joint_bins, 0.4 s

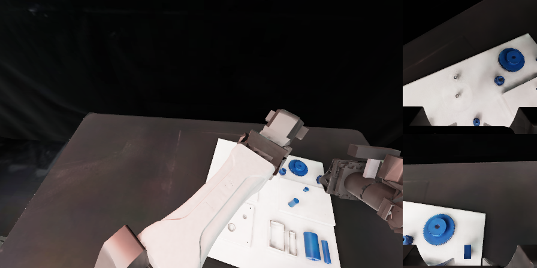R joints -14 97 54 3 -7 -6, 422 -340 56, 77 -6 -64, -8 -100 0, 40. L joints -40 136 125 -40 -1 -1, 446 -121 87, 49 -39 -77, -63 -78 -1, 37. Camera 192 55 550, 63 0 -78, 4 -100 2

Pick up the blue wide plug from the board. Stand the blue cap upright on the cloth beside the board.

128 128 128 128 128 128 137 128 128 118 138 128 128 129
